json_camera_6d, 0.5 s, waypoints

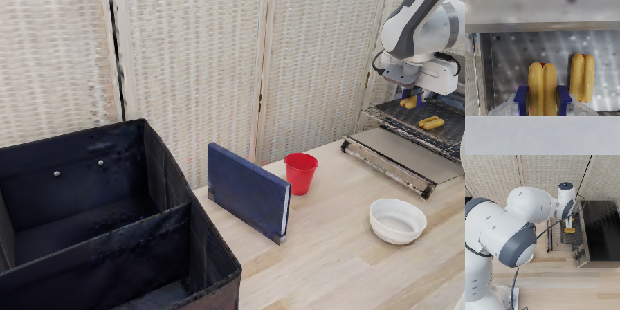R 474 -146 1058, 16 79 59, 52 44 -73, 32. Camera 560, 3 -86 -50
{"arm": {"position": [0.474, -0.146, 1.058], "rotation": [0.840, -0.419, 0.345, 0.521, 0.439, -0.732], "gripper": 0.032}}

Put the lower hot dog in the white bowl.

{"arm": {"position": [0.403, -0.042, 0.915], "rotation": [0.963, -0.255, 0.086, 0.200, 0.464, -0.863], "gripper": 0.025}}
